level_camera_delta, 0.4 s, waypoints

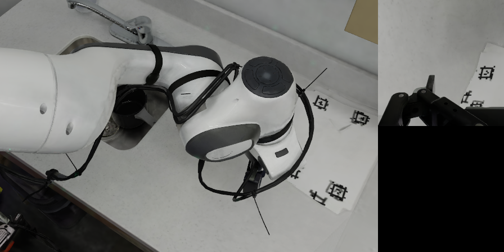R 145 780 418, 12 99 13, 36 -16 92, 88. Camera 926, 0 83 55, 100 0 0

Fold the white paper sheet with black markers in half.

R612527491510535502500
